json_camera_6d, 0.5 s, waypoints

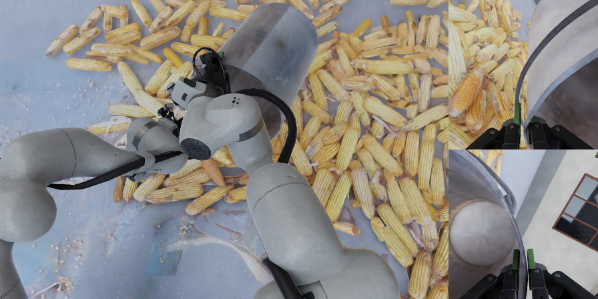R -10 -245 1025, 15 -72 68, -41 -67 -62, 9. L -39 -97 1235, 66 -47 58, 50 -30 -81, 7. Camera 1332, 0 -48 -88
{"right": {"position": [-0.010, -0.245, 1.025], "rotation": [-0.899, 0.189, 0.396, -0.413, -0.668, -0.619], "gripper": 0.009}, "left": {"position": [-0.039, -0.097, 1.235], "rotation": [-0.555, -0.831, -0.039, 0.503, -0.298, -0.811], "gripper": 0.007}}

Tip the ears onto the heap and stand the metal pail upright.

{"right": {"position": [-0.029, -0.240, 0.954], "rotation": [-0.936, 0.173, 0.306, -0.308, -0.822, -0.478], "gripper": 0.000}, "left": {"position": [-0.058, -0.058, 1.130], "rotation": [-0.453, -0.875, 0.170, 0.542, -0.422, -0.727], "gripper": 0.000}}
